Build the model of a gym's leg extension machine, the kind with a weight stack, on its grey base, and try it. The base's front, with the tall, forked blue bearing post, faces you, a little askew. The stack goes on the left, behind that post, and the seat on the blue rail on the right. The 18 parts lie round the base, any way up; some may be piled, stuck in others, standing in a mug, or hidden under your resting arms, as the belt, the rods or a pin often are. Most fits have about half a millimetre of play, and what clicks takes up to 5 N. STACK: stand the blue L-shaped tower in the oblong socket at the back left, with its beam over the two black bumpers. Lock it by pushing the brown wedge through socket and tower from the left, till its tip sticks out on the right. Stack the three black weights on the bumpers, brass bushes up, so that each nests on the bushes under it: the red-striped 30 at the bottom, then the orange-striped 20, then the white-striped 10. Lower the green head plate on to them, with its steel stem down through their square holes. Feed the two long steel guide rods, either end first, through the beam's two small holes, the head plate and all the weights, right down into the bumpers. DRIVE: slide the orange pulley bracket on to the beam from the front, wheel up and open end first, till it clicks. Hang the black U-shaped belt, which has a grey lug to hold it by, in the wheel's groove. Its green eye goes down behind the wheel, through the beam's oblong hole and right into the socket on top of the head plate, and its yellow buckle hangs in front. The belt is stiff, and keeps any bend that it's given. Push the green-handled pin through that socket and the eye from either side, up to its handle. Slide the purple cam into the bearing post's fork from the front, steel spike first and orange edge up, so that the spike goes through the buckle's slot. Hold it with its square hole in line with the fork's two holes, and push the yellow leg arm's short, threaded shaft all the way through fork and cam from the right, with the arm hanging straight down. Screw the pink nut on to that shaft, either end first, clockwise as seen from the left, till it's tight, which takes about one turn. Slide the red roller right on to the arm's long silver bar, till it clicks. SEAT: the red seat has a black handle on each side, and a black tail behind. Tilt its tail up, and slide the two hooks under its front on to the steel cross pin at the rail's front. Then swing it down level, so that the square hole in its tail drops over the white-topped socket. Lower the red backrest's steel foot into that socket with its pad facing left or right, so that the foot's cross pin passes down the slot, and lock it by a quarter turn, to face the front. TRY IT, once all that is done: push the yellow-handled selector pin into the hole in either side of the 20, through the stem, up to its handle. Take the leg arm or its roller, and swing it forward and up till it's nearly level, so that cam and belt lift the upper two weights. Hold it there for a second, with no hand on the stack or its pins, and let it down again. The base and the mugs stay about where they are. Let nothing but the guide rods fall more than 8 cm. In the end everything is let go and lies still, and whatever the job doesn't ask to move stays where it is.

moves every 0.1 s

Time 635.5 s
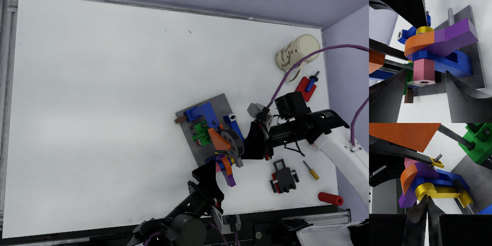C575 R568646244410535475511576564000 L554648236580520557527573437053

R522502508 L501498499
R517502503 L502495499
R510502498 L503494500501501497500
R505501496 L497492496502502497500
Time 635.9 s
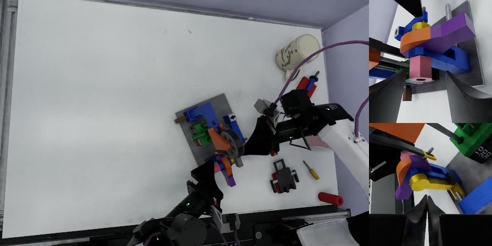C575 R572646246409534476511576564000 L554649236579522557526573436053

R504502497 L492491493502502497500
R504502498 L492492493502502497500
R504502498 L487496490
R503502499 L485505489
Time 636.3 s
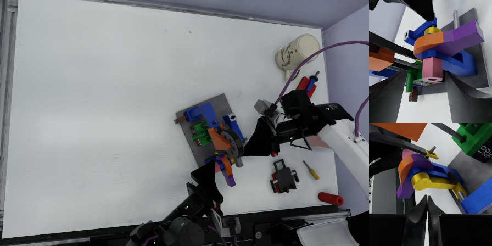C575 R572646246409534475511577563000 L553644235580517558529573438053

R503503499 L484509488
R502503500 L485508489
R502502500 L486509490
R502501500 L486511490499501503500
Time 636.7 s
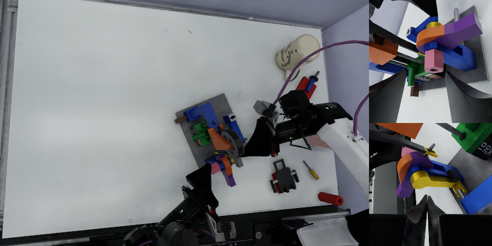C575 R573647245410534474511577562000 L550643233580516558530573439053

L486512490498501503500
L488512490498501503500
L491513491498502503500
L493514493498502503500
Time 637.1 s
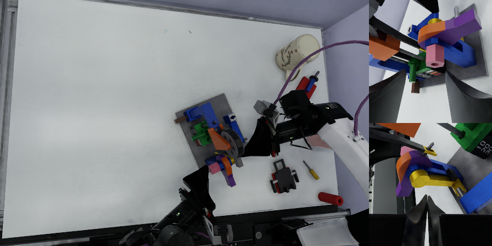C575 R573647245410535474512577562000 L548643232580516558530573439053

L494515493498502503500
L494514494498502503500
L494513494499502502500
L495510495
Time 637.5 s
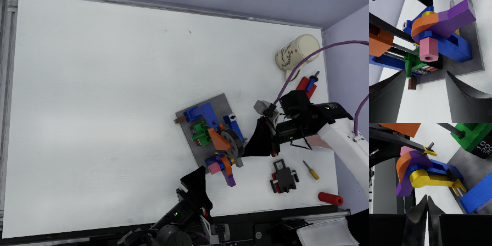C575 R573647245410535474512577562000 L546646231580519557528573437053

L499504496
L501497498
L502494500
L502494500
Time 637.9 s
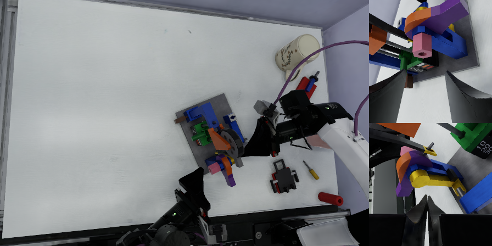C575 R573647245410535474512577562000 L546647230580520556526573437053

L501495501
L501497501
hold
hold
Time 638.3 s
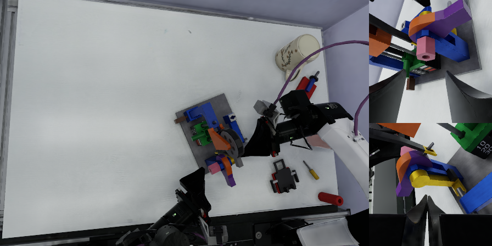C575 R573647245410535474512577562000 L546646231581518556528573437053

hold
hold
hold
L499502500
L499502500
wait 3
R506492502499502496540 L495498508496497498500
R513485504497504492540 L491494516493495496500
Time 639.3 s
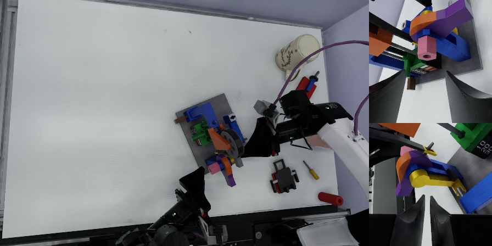C575 R574647246410536474513577562022 L545646232580518557529573438053

R524476504495507486540 L483488525488491492500
R532467503493510481525 L480481529484489489500
R535472494492511477521 L479474529482489485500
R535481486490512475512 L479470528481489484500
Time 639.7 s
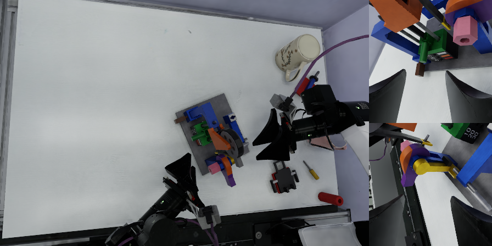C575 R582639248414548482530575559061 L536642242573517567544562435053

R525493484490508481500 L488480516485494488500
R525498484489509481500 L487483512484494488500
R527502483488511480500 L484483511482494487500
R532504480488514477500 L474476516481491484500
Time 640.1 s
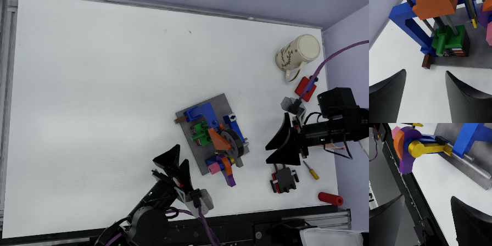C575 R589638245423562486547571552062 L528638247567519571558547433053

R534504478489516475500 L470468516482489482500
R534507477489517475500 L470469510482490481500
R534511478490517475500 L471473506481490481500
R534515480490518476500 L470475502480490481500
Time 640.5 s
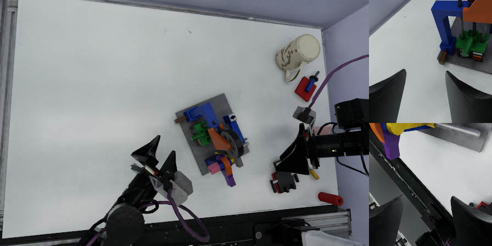C575 R599638239436576491568562539062 L516629253559517579574527439053

R534516482492519476500 L469475499481490481500
R534516484494520476500 L469474495481490480500
R534515485495520476500 L470474491482490479500
R534514487496521476500 L473475488483491479500
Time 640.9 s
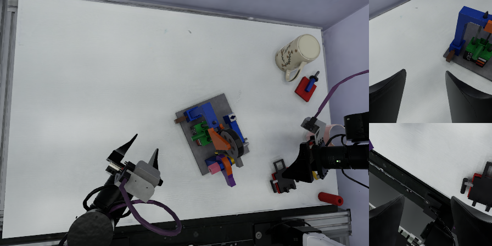C575 R608640233452587496585548523062 L503622253550518585585505448053

R534514488497521476500 L475476485484491479500
R534515488497522477500 L482480486486494483500
R534515488498523477500 L489483487488496485500
R534514489499523478500 L498489490491499490500
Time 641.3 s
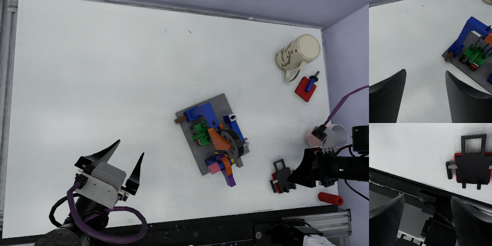C575 R616643228469595502595531506062 L496617250545519587589487457053

R534513489500524478500 L503493492494501493500
R534512489500524478500 L504493494496502496500
R534512489501524478500 L504490496498502497500
R534512490501525478500 L503490497
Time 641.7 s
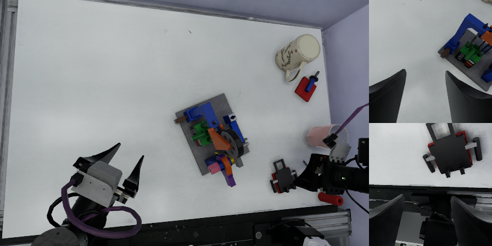C575 R624645223487599507598513487062 L496618249546521586589483457053

R534512490502525478500 L503488498
R534511490503525479500 L502489499
R534510490504525479500 L501494499
R534509490505526479500
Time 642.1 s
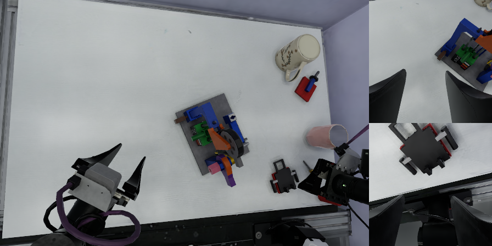C575 R632647219505599510594499467062 L497615249547520586588481456053

R534508491505526478500
R534507491506526478500
R534507491506526478500
R535506490507526479500
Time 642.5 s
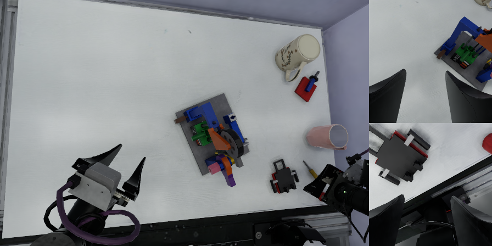C575 R639649214523597512584486448062 L497615248547521586588481456053

R535505490508526478500
R534504489508526478500
R534504489509525478500
R534503489509526478500
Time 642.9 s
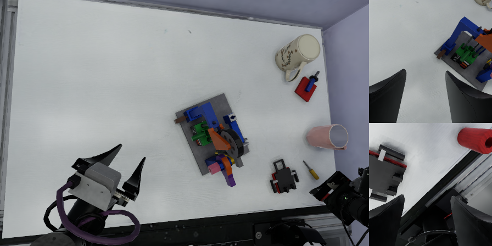C575 R645650210540591512569479431062 L497615248547521586588481456053

R534502489510526478500
R533501490510526478500
R532501490510525477500
R530500492511525477500
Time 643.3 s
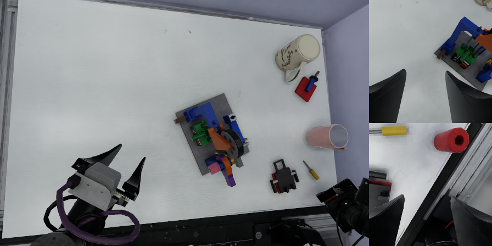C575 R651651206553584510552477418062 L497615248547521586588481456053

R529500493512524477500
R528499495514524477500
R527499497514523477500
R523497499512518481500
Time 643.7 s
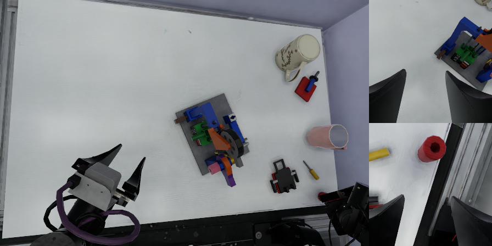C575 R656653203568573505529480407062 L497615248547521586588481456053

R521496502512516481500
R521496503513516480500
R519497503512514482500
R519497504514515481500
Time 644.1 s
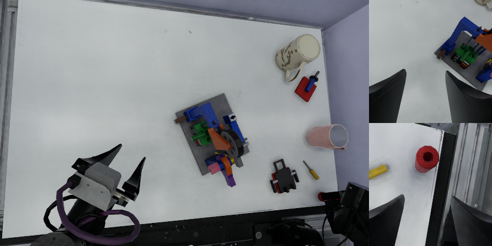C575 R659653202575566504517486402062 L497615248547521586588481456053

R519496505516515480500
R517495505515513481500
R516494504513512482500
R514492504510509485500
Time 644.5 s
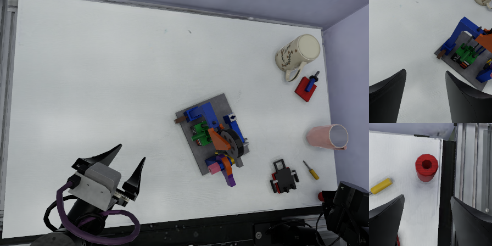C575 R661654203581558503507496400062 L497615248547521586588481456053

R512493503507507488500
R510494502505505490500
R509495501503504491500
R509495500502503491500
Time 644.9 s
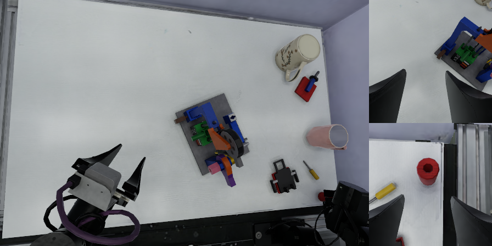C575 R662653204583556503504500400062 L497615248547521586588481456053

R508496500501503492500
R507496500501503493500
R506495500501502494500
R505497500500502496500
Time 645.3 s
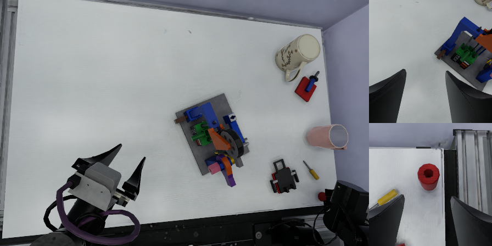C575 R664652204586551503502502400062 L497615249547521586588481456053

R503498499
hold
hold
hold
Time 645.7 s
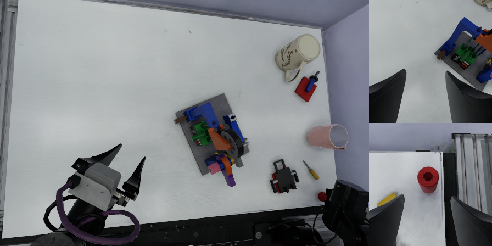C575 R664652204587549502501501400062 L497615249547521586588481456053

hold
R505505499
R512509498499502501500
R516513499
R515512503
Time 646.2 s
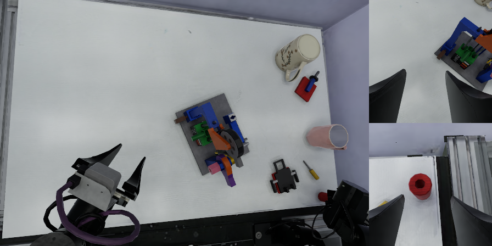C575 R668655201588548495495499400062 L497615249547521586588481456053

R510509509501496502500
R508507511502494502500
R507507511502494502500
R507507509502495502500
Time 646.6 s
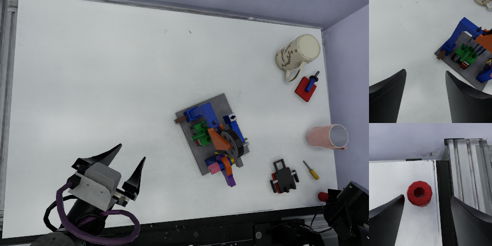C575 R671657202588548495495498400062 L497615249547521586588481456053

R505506510502495502500
R505505510503495502500
R505506509502495502500
R504506508502496502500
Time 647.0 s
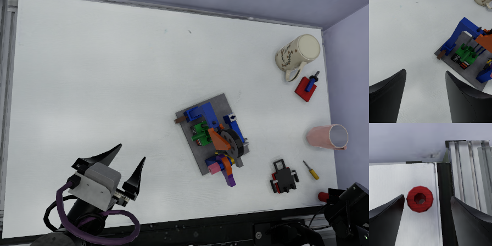C575 R673658202588548495496498400062 L497615249547521586588481456053

R502504509502495502500
R500502510502495502500
R500503508502496502500
R499503507502496503500
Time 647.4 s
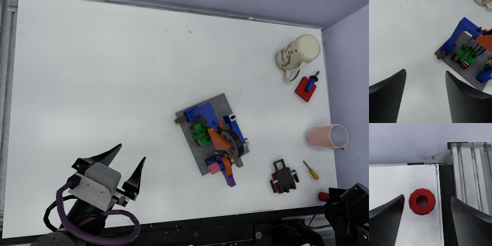C575 R674658203588547497497499400062 L497615249547521586588481456053

R499503506502496503500
R499503505501497502500
R499502504
R499500503
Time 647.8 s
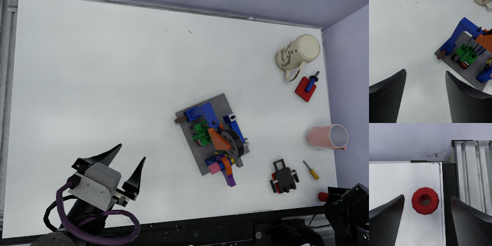C575 R674659204587549499499500400062 L497615249547521586588481456053

hold
hold
hold
R500499500501500500460
